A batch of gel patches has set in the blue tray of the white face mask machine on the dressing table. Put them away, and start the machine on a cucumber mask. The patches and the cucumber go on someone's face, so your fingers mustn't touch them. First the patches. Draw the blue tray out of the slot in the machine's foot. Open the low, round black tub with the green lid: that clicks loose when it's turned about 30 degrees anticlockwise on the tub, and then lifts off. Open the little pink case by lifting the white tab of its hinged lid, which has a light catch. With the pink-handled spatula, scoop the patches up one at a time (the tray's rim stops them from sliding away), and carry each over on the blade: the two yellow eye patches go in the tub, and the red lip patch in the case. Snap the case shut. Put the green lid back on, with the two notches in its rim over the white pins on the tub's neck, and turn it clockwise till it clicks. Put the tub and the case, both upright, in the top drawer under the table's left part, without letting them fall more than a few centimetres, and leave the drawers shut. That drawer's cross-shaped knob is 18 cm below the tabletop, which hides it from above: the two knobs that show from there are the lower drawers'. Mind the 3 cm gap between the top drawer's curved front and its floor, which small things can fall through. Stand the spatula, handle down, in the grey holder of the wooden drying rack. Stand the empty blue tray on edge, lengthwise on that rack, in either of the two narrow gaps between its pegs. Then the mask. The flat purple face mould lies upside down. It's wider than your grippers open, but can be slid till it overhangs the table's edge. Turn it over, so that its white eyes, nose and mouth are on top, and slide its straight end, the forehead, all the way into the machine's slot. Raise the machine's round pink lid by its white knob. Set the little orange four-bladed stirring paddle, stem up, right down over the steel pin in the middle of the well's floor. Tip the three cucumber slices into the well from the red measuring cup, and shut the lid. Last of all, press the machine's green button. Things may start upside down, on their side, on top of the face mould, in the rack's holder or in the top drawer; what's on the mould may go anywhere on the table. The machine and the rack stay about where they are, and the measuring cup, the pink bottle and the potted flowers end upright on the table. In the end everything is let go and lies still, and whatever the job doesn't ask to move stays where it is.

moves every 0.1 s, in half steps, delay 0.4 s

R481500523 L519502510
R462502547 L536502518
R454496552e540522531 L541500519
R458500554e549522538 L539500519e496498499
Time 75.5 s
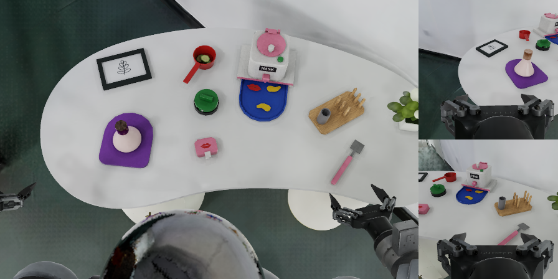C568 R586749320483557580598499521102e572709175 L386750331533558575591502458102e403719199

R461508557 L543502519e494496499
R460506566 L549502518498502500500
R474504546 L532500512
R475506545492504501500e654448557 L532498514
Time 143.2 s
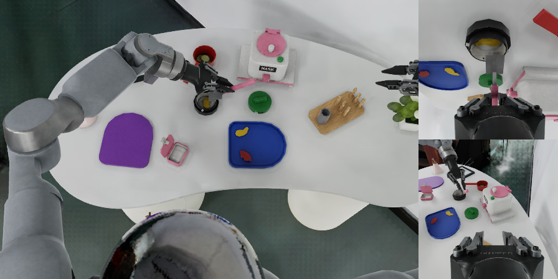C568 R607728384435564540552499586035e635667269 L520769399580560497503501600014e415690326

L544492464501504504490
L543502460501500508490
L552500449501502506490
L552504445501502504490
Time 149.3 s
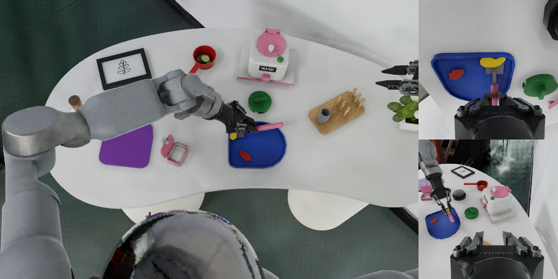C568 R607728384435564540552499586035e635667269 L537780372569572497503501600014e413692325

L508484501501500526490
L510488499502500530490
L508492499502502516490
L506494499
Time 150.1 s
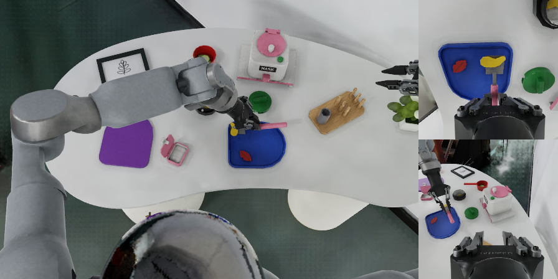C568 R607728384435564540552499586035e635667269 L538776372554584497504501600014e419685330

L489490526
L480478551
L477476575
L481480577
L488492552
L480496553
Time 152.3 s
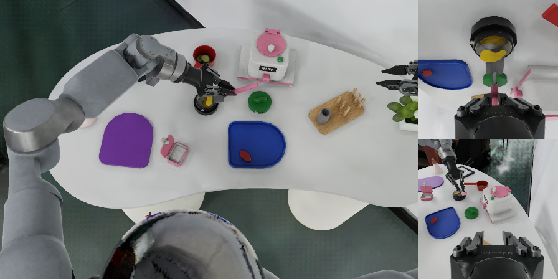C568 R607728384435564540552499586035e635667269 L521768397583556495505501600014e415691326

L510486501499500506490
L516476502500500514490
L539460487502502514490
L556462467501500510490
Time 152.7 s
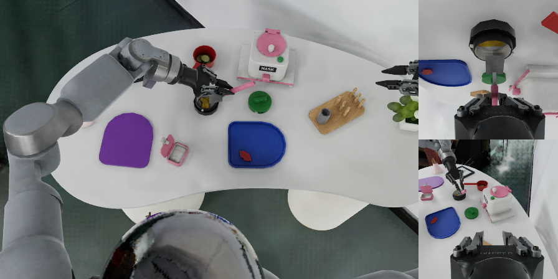C568 R607728384435564540552499586035e635667269 L520768397585553496505501600014e414693325

L546476464
L540488453500504502490
L538494451501500504490
L545494442501502504490
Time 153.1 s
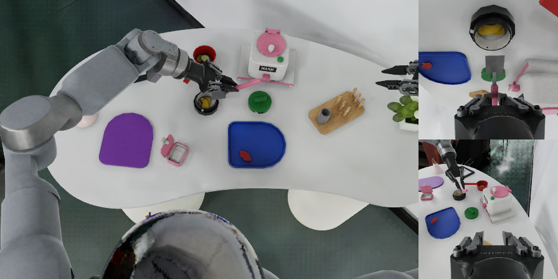C568 R607728384435564540552499586035e635667269 L524764396580560497503501600014e413689327

L548496435501502504490
L544504436
L540506434501502504490
L540514430
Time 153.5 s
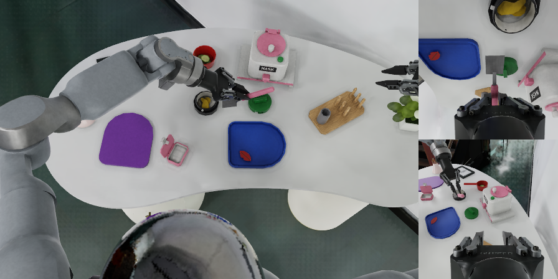C568 R607728384435564540552499586035e635667269 L532762388578563497503501600014e411687326

L540514432499502504490
L536516435
L538518437501502504490
L535522439501500504490
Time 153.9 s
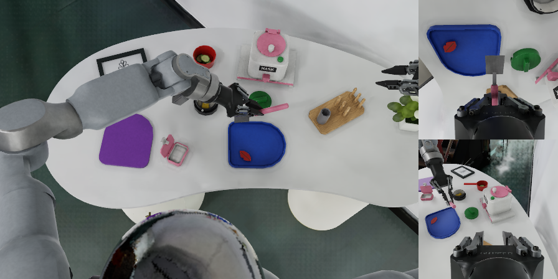C568 R607728384435564540552499586035e635667269 L540763376576565497503501600014e410688326

L533522441499502504490
L523516457
L517516472500500502490
L512520480
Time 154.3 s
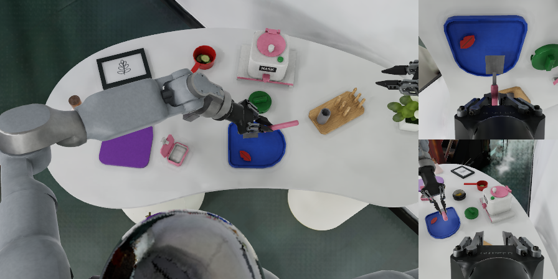C568 R607728384435564540552499586035e635667269 L546767365574568498502501600014e411691325

L512520480498500502490
L508516485
L507512489500500502490
L505512491
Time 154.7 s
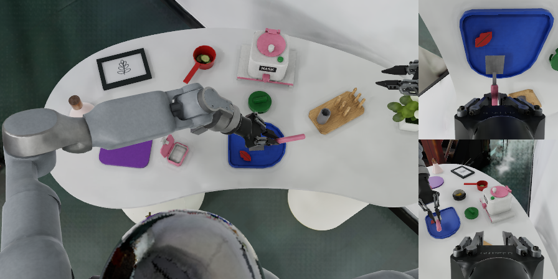C568 R607728384435564540552499586035e635667269 L550771358572569498503501600014e413693325

L507510491
L507510491500500502490
L507510491
L507508491
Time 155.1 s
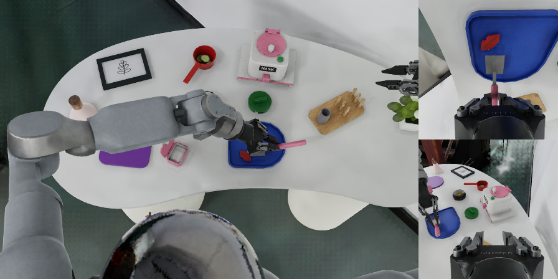C568 R607728384435564540552499586035e635667269 L551774356571570497502501600014e414695324

L503506494
L503502496
L504500499
L504498498
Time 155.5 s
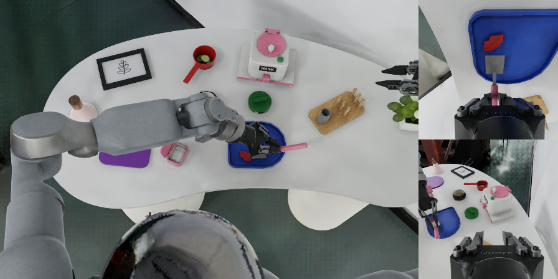C568 R607728384435564540552499586035e635667269 L552776355570571498502501600014e415696324

hold
hold
hold
hold
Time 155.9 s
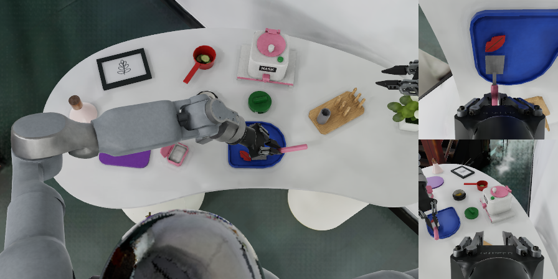C568 R607728384435564540552499586035e635667269 L552777354570571497503501600014e416696324

L502506500
L502510500
L502510500
L500508502
L502508502
L502508502
L502508500
L500508500
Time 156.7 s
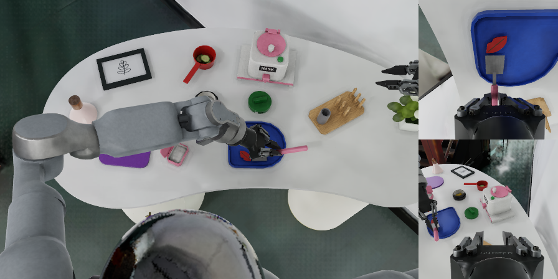C568 R607728384435564540552499586035e635667269 L552778354570571497503501600014e416697324

L500508500
L500506500
L500500500
hold
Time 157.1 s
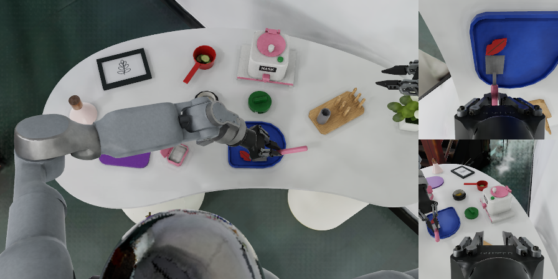C568 R607728384435564540552499586035e635667269 L553780354570571497502501600014e416697324

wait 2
L484500502
L468500502
L458500503500500498490
L458500501
L462500499
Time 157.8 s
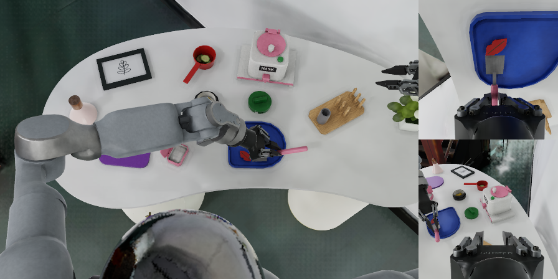C568 R607728384435564540552499586035e635667269 L553780354570571497503501600014e416697324

L467500496
L471498498
L474498499
L476498501
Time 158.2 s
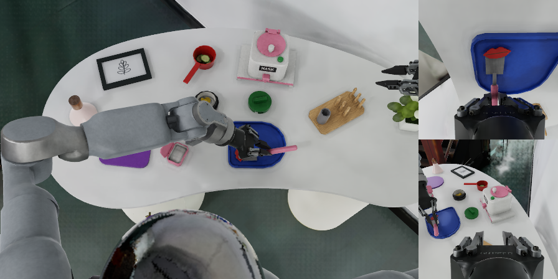C568 R607728384435564540552499586035e635667269 L545780355571570498502501600014e410696322

L476498501
L484498502
L494498501
hold
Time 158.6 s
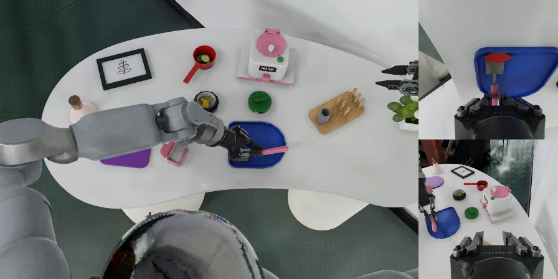C568 R607728384435564540552499586035e635667269 L539780354571570497502502600014e405695320

L500486500
L502476502
L502476502501500508490
L502482502500500518490
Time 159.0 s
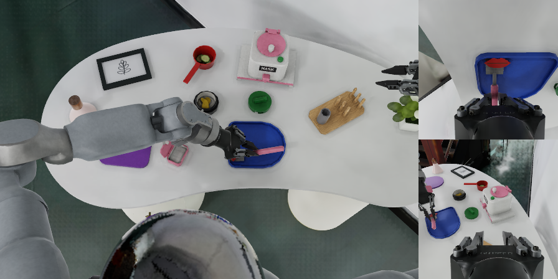C568 R607728384435564540552499586035e635667269 L537780354571570497502502600014e403694320

L508484501501502524490
L510486499502502528490
L506492499500500518490
L506492501e511484511
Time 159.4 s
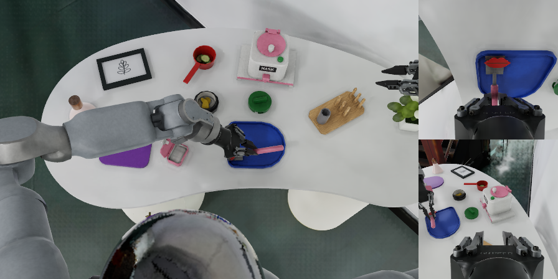C568 R607728384435564540552499586035e635667269 L536778354567574497502502600014e404692321

hold
L501498506
L502496504
L502498502
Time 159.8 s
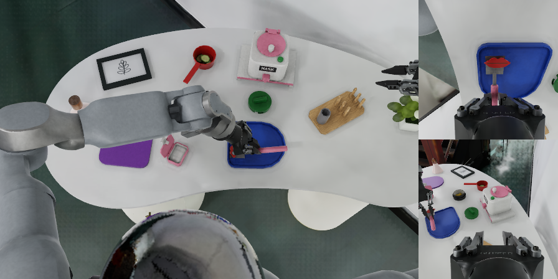C568 R607728384435564540552499586035e635667269 L537776354555583497502502600014e410687326

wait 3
L474490489500510500490
L447482478500520498490
L444482485502516500490
L445492479500516500490
L443492463500522500490e463460491
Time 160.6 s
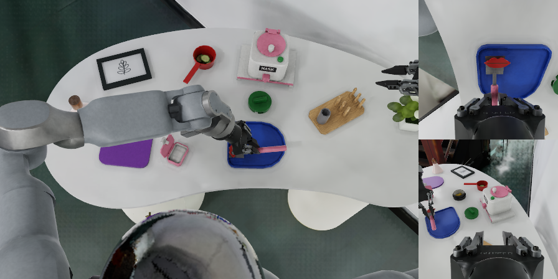C568 R607728384435564540552499586035e635667269 L536776353555583496504502600014e410686326

L438498474500518502490e462462489
L438500476500520500490
L436506474500522498490
L435512482500518500490
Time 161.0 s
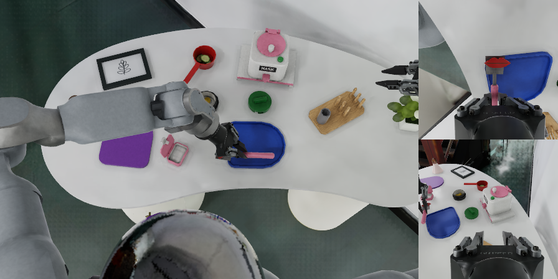C568 R607728384435564540552499586035e635667269 L526773349555583489517502599014e402680324

L437516494500520500490
L438518504500520500490
L438520516500516502490
L465508510495508491490
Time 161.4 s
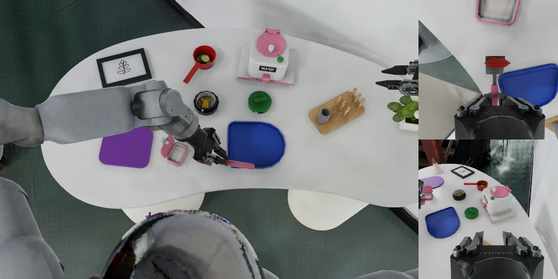C568 R607728384435564540552499586035e635667269 L513773344553582481531502595014e395674322

L485496508492500481490
L485496508487498475490
L485494506484500472490
L483492512486498471490
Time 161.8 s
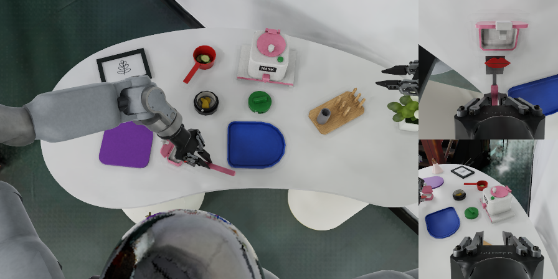C568 R607728384435564540552499586035e635667269 L503776343552581473544502590014e392673320

L481490512486496471490
L483488512487496473490
L483492510487498475490
L489498507492498487490
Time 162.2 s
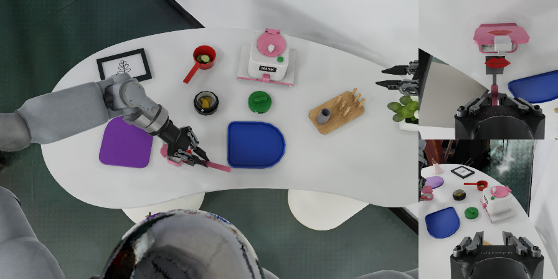C568 R607728384435564540552499586035e635667269 L501773343566567466545501589014e390678317

L495504507
hold
hold
L508490497503500508490
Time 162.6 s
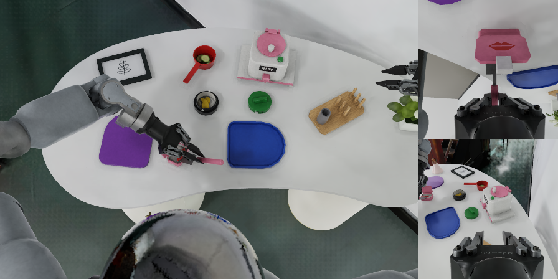C568 R607728384435564540552499586035e635667269 L498771345577550461544501590014e389684315

L513478494508500515490
L513476492507502507490e487486496
L505490491e495504495
L495506493
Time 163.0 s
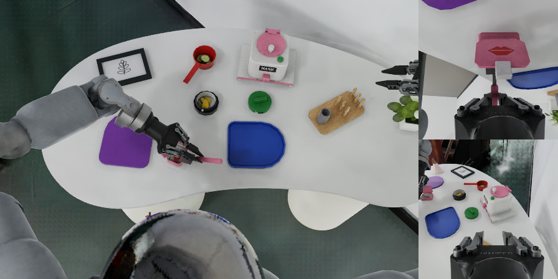C568 R607728384435564540552499586035e635667269 L498771345577551462544502590014e389684314

L496504497
L496502499
L496502499
L496502499
